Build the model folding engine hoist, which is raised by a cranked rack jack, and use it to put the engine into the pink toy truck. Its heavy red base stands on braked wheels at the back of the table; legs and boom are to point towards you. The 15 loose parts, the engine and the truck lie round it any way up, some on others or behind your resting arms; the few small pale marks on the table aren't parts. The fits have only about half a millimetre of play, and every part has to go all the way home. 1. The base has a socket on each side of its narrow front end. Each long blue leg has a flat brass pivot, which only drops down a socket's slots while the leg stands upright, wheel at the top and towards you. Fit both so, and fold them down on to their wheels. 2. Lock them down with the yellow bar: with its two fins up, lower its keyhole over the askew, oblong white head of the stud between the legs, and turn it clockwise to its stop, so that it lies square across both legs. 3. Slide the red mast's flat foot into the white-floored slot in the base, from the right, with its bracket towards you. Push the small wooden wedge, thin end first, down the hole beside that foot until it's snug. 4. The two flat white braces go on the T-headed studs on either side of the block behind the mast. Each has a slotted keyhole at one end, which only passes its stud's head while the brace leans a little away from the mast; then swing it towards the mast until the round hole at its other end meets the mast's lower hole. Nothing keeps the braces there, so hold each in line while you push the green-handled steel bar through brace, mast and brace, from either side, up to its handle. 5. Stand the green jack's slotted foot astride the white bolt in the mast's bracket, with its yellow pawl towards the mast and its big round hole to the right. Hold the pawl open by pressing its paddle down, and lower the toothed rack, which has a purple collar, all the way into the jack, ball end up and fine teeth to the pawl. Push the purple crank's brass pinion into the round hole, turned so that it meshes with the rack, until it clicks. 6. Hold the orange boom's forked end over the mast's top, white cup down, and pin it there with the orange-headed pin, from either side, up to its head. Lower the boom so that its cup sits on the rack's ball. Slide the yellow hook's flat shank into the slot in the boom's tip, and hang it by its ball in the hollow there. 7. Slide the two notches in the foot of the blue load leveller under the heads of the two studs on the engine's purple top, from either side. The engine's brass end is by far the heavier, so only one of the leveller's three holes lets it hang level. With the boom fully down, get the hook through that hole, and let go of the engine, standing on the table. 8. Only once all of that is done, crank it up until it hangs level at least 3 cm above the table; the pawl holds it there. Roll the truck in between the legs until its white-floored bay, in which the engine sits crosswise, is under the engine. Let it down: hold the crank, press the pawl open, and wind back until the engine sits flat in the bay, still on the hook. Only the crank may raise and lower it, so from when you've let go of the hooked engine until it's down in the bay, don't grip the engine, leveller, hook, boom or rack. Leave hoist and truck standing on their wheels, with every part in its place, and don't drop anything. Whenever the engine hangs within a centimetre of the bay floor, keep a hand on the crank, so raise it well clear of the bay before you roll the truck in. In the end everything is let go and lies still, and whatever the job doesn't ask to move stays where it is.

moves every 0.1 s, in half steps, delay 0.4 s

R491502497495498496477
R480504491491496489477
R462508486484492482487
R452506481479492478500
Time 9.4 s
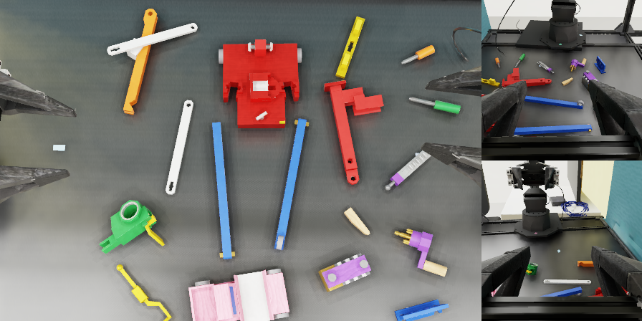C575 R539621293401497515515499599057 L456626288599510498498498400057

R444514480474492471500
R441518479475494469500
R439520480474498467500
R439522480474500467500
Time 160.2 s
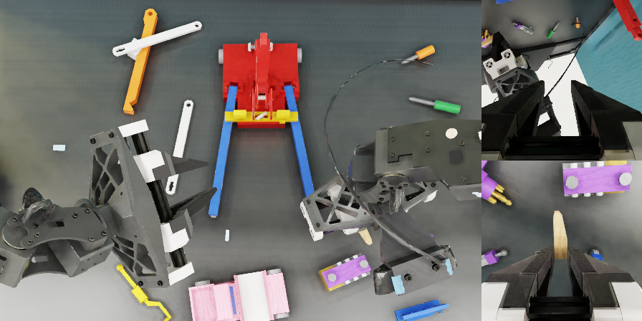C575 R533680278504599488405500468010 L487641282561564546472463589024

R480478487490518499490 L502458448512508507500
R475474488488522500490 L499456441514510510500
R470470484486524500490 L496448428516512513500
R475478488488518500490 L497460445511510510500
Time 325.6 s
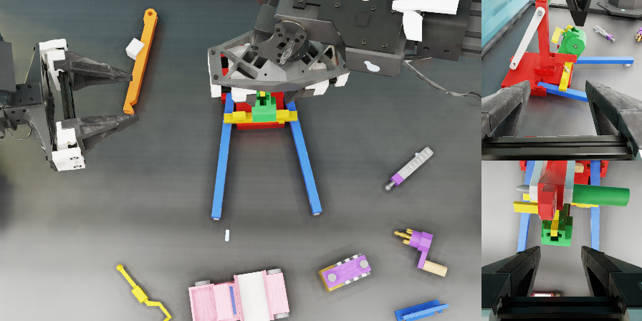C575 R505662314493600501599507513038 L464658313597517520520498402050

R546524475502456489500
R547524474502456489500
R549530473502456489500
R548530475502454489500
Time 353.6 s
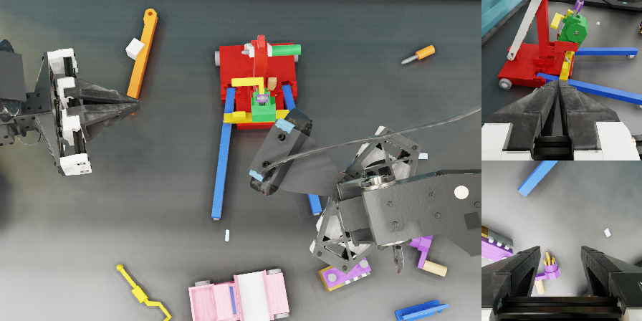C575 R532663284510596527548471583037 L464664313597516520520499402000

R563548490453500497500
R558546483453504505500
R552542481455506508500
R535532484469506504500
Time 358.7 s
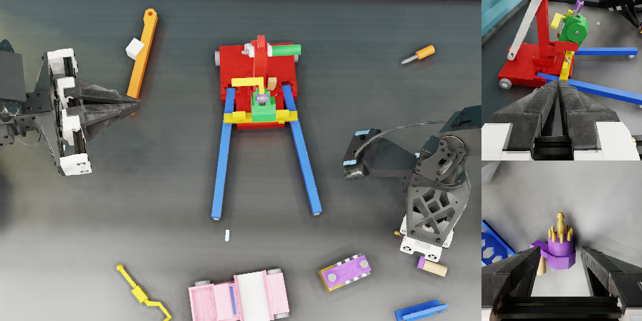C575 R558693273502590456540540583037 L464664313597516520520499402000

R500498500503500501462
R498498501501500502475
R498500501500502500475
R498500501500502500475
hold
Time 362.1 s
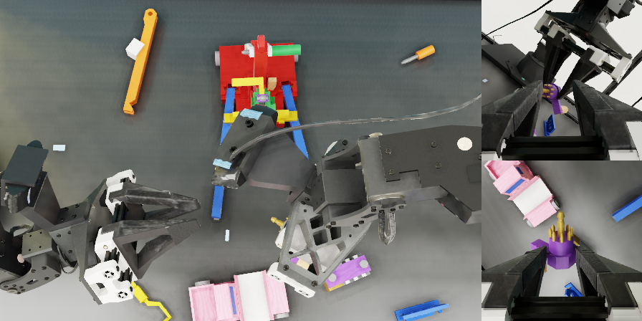C575 R511653269479598493545516588025 L485640272595480523505437423027

R455440475506506520490 L484490443477502494500
R460446476504504517490 L488492448482502495500
R469454482504502514490 L493492467488500496500
R472460487503502512490 L499492477491500497500
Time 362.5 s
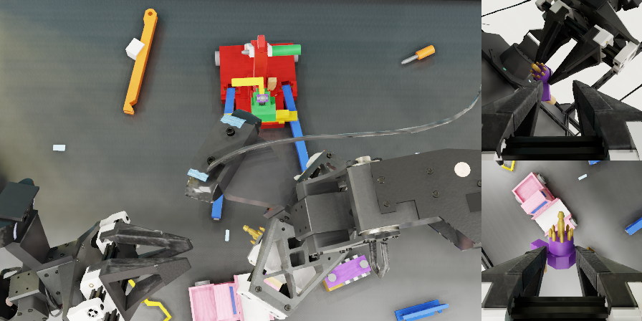C575 R503646265471596498548516586025 L483639262595480525502427432027

R477462486503502512490 L504492481492500498500
R479462485502500513490 L505490482491500497500
R481464489503500512490 L505492482493502497500
R481466489502500511490 L505492485493502497500
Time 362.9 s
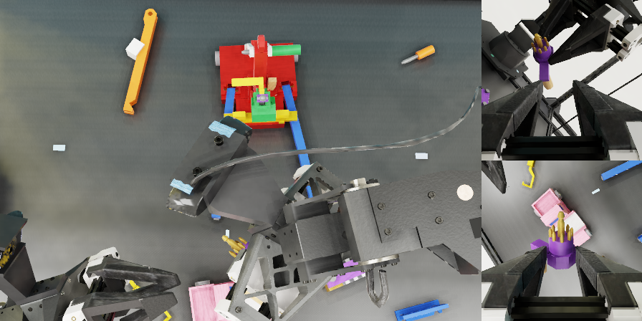C575 R498640262465594501550518585025 L480639255595481526501421439027

R480466487500500512490 L506492487494502499500
R482466490502502511490 L506492484493502497500
R485468491502502511490 L506492487493502497500
R487474492501500509490 L505492490
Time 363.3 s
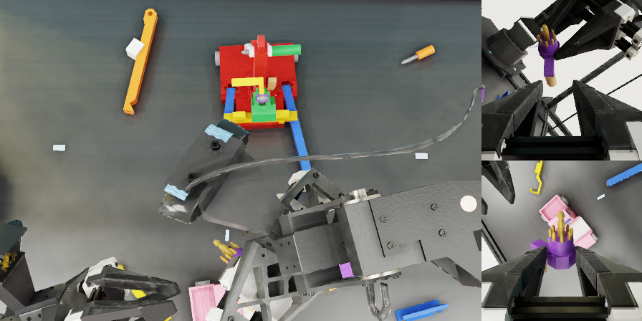C575 R496637260462593502551519584025 L480638253594481527501419442027

R490478495500498507490 L505494492
R491478497502498506490 L506494494
R491478497500500507490 L505494492
R491478497500498507490 L503494493
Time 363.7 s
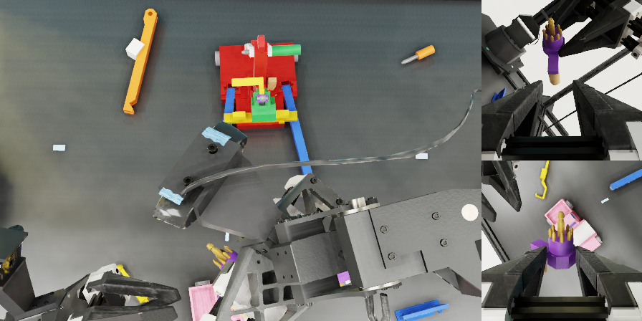C575 R495635259460592503551520583025 L480638251594482527500417444027

R494484499502498506490 L502498496
R496488498 L501496497
R499492498
R500492500
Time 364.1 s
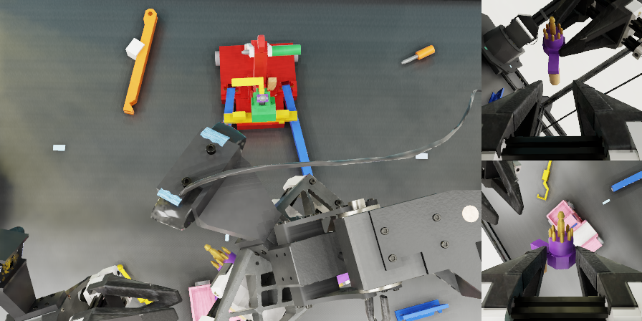C575 R494634259459591503551520583025 L481638251594481527500417445027

R500496500
R500496500
R501496502
R500494500
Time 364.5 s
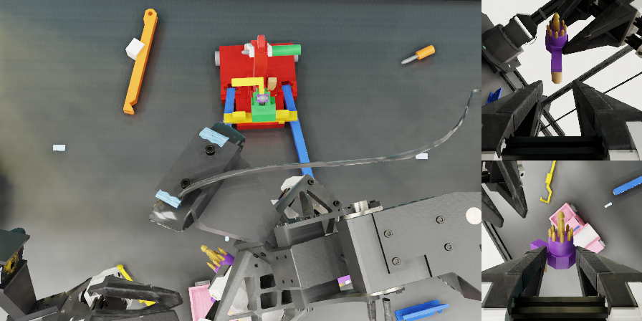C575 R494633258458591503551521584025 L481638251594481527499417445027

R501496502
hold
hold
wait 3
L514498503501500502500
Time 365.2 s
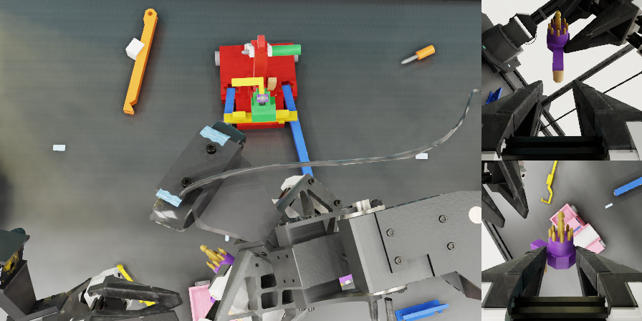C575 R494633258457590503550521584025 L481637250595481527499417445027

L526496507504500502500
L524496508
L525498517
L526496514
L525500512
L522500512
L522500512
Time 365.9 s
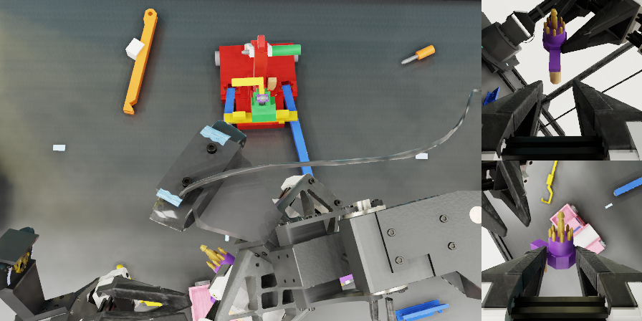C575 R494633258457590503550521584025 L484637250595482525499417444027

L522500512
L518502512
L514502510
L512502507
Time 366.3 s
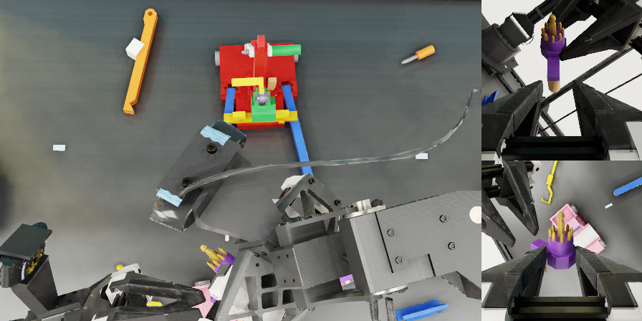C575 R494633258457590503550521584025 L487636251595482525499417444027

L508502509
L507502507
L505504508
L505502508
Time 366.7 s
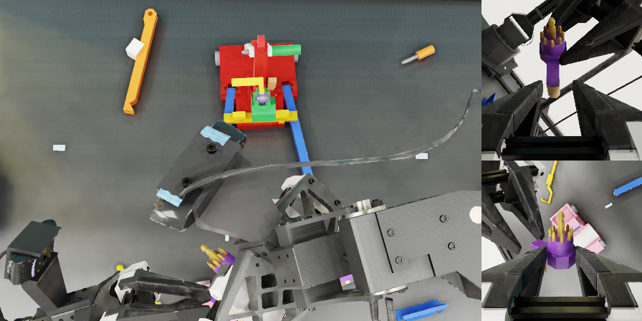C575 R494633258457590503550521584025 L489635252595482525499417444027

L505502508
L504502507
L502502503
L501500502
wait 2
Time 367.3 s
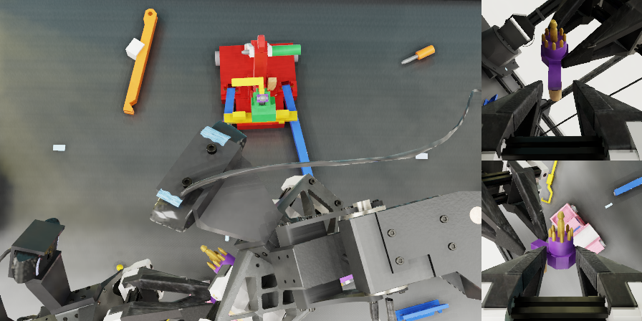C575 R494633258457590503550521584025 L490635252595482526499417444027

hold
L500500500500500500473
L500500500500500500473
L500502500500500500485
L500500500500500500490
L500500500500500500490
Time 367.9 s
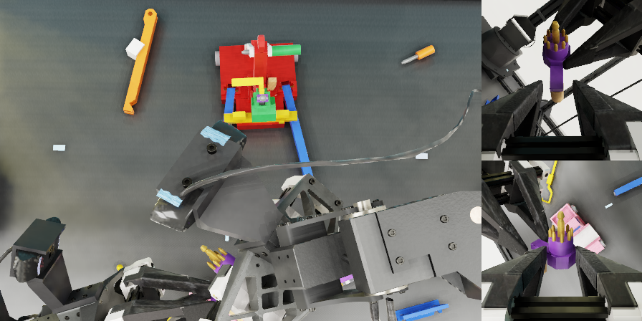C575 R494633258457590503550521584025 L490636253595482526500417444021

L500500500500500500490
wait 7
R498502501500500500514
R498502501500500500514
R500500500500500500512
hold
hold
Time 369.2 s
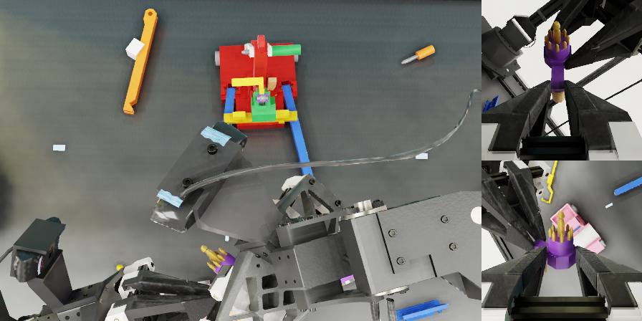C575 R494632258457590503550521584026 L490636253595482526500417444011

hold
hold
hold
hold
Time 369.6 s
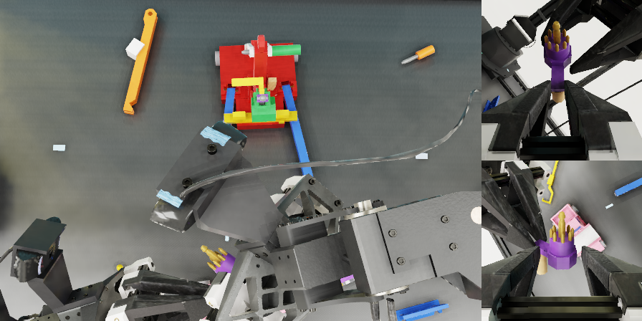C575 R494632258457590503550521584038 L490636253595482526500417444011

R507482500
R516464499
R528440489496496505500
R535426477494494509500
R527440473494494509500
R523478451487486513500
R521510434479482519500
R517520441481484515500
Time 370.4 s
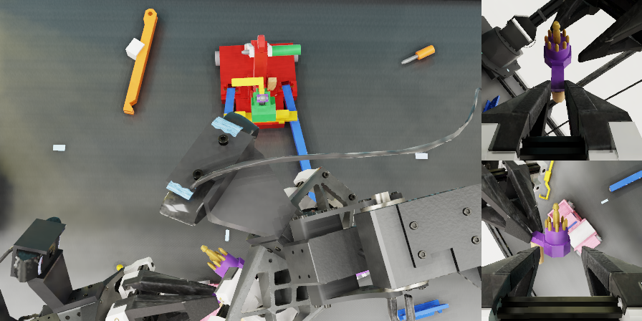C575 R497628258458591503550521584038 L490636253595482526500417444011

R509526434479484516500
R504532426475484521500
R502524441479488516500
R501522435478488517500
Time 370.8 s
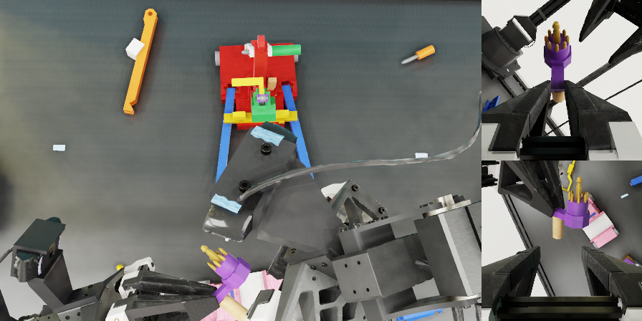C575 R501624251450586492542532585038 L490636253595482526500417444011

R495520427474488522500
R494518418468490528500
R494516418466494529500
R495512429466498529500
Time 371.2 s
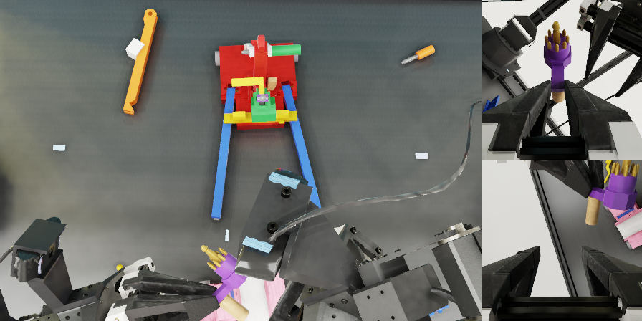C575 R501628241442579478531546583038 L490636253595482526500417444011

R494510437466502529500
R495506448466508529500
R495506460466512529500
R497504473470514531500
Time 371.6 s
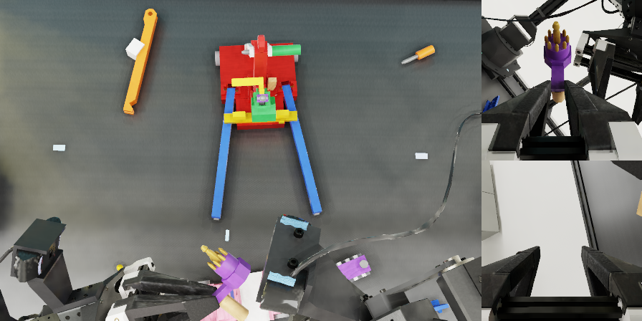C575 R500631229432563462518564574038 L490636253595482526500417444011

R497510488474518529500
R500514500477522527500
R501516509480524528500
R505518523483528525500
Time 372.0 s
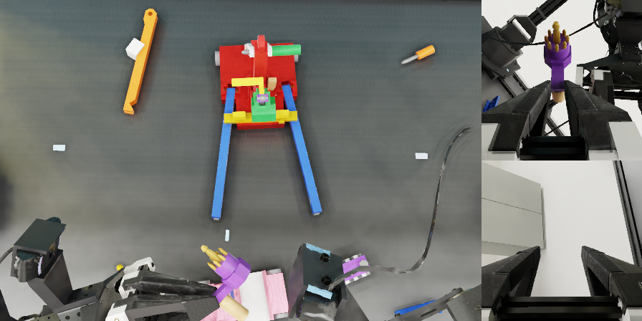C575 R498630221420540455507581559038 L490636253595482526500417444011

R507520533485532524500
R514522543491534523500
R517520551494536523500
R521522558497538521500
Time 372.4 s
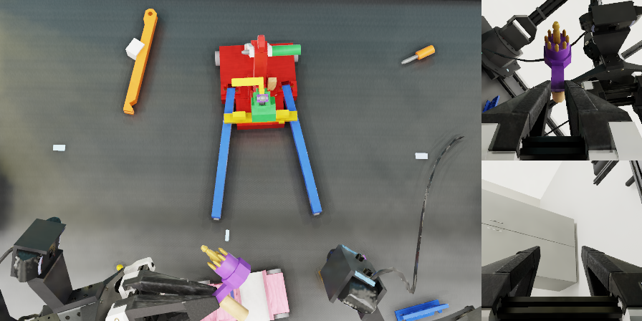C575 R498629222409518462499590545038 L490636253595482526500417444011

R525522560500538522500
R528522565503538519500
R532520567506538520500
R534516566509538518500
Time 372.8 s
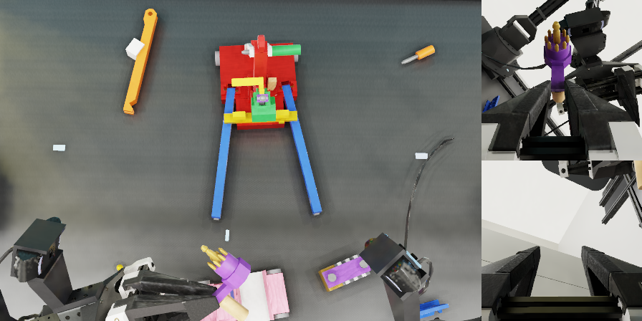C575 R500630230402500481493592538038 L490636253595482526500417444011

R534516564509538518500
R532514560511540517500 L507492507499494498490
R526514555513538516500 L513488513497490499490
R519514536511526510500 L512490511499490498490
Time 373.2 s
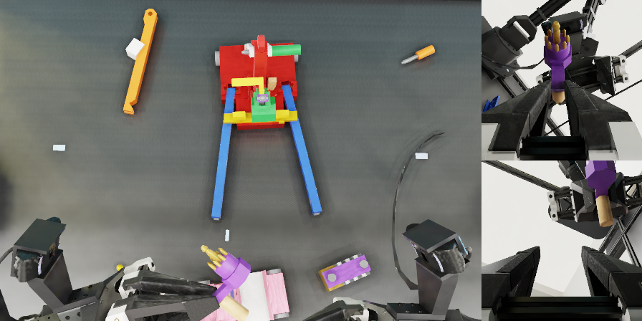C575 R504631242401486505489592538038 L490636253595482526500417444011

R514514529510522505500 L516488513497488499490
R512512526510520505500 L518486517497486499490
R509510525509520506500 L518484517497484499490
R508510519508514505500 L515492516498488501490
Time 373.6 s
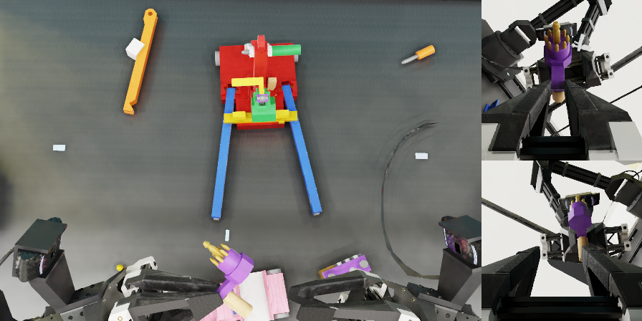C575 R509630252407474527488589544038 L491634254594482530501417445011

R499506517507512503500 L511490510499490498490
R493504514506510501500 L511492510499492498490
R489502517506508501500 L510492508497492499490
R488502515504508499500 L509492511498492501490
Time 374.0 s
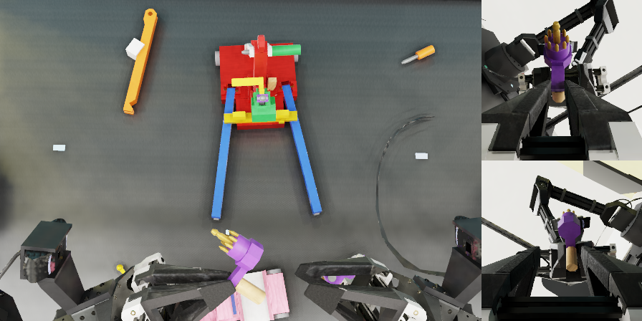C575 R511631257412469536489587548038 L494632256591482537505415447011

R487502513504508499500 L509490511500492500490
R491504508504506499500 L506494506
R493506504 L504496502
R497506502
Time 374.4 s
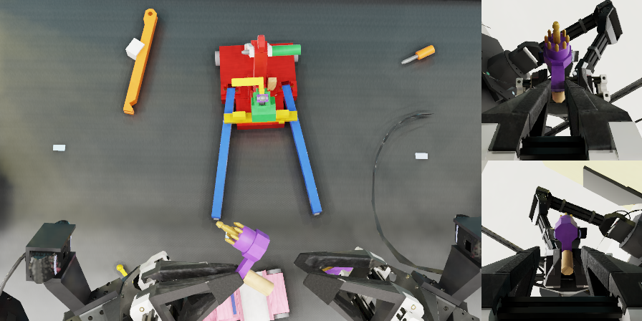C575 R511630260415467540490586549038 L496631258589482542507414449011

R497508499
R497508499
R497506499
R498506501
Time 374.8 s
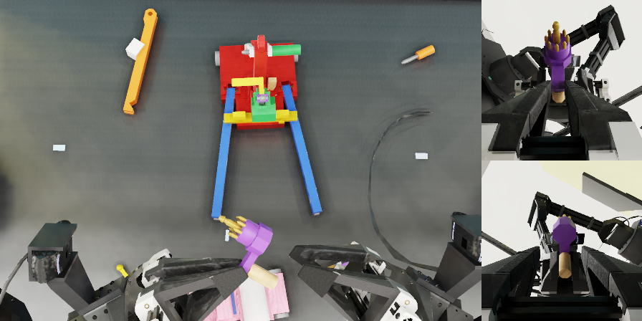C575 R510629261416466542490586550038 L496630259588482544508414450011

hold
hold
hold
hold
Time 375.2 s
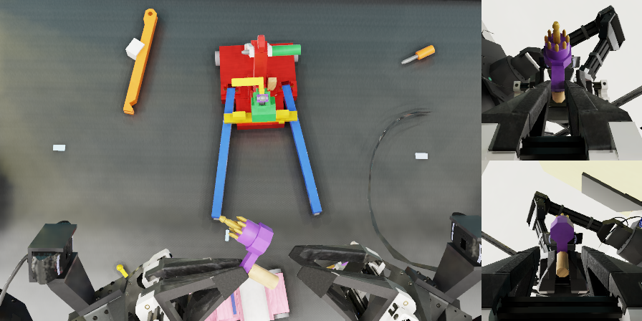C575 R509630261416466542491586551038 L497630259588482544508414449011

hold
R486496504
R476492511
R478492510
R480494510
R481494508
R482494505
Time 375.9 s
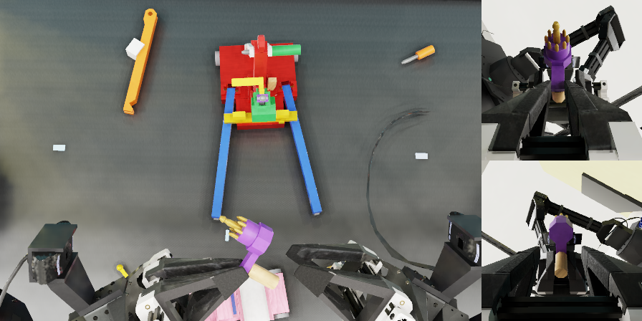C575 R508630261416466542491585552038 L497630259588482545508414449011

R483494506
R484494505
R483496506
R488498503
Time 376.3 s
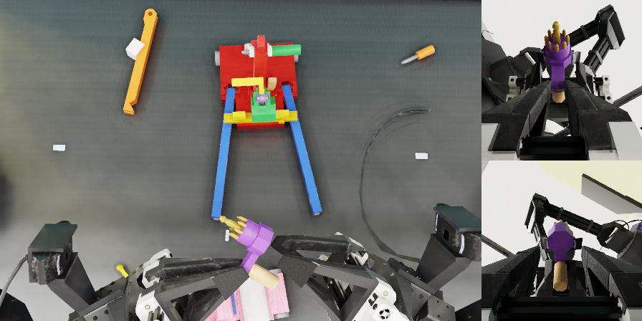C575 R505628263416466542491585552038 L497630259588482545508414449011

R491496504
R491498501
R494498502
R497498499
